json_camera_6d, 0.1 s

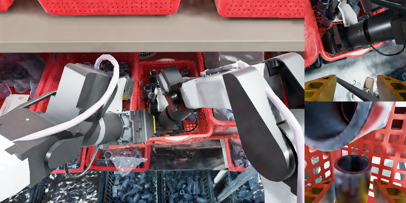R 9 96 668, -39 50 77, 92 13 38, 38. L -30 53 473, 53 5 85, 85 -11 -52, 46. Camera 617, 0 -58 -81
{"right": {"position": [0.009, 0.096, 0.668], "rotation": [-0.093, -0.857, 0.507, 0.916, 0.126, 0.381], "gripper": 0.038}, "left": {"position": [-0.030, 0.053, 0.473], "rotation": [-0.070, -0.992, 0.103, 0.845, -0.114, -0.522], "gripper": 0.046}}

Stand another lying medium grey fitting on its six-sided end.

{"right": {"position": [0.011, 0.092, 0.670], "rotation": [-0.110, -0.864, 0.492, 0.945, 0.063, 0.322], "gripper": 0.039}, "left": {"position": [-0.030, 0.052, 0.473], "rotation": [-0.068, -0.993, 0.101, 0.846, -0.111, -0.522], "gripper": 0.047}}
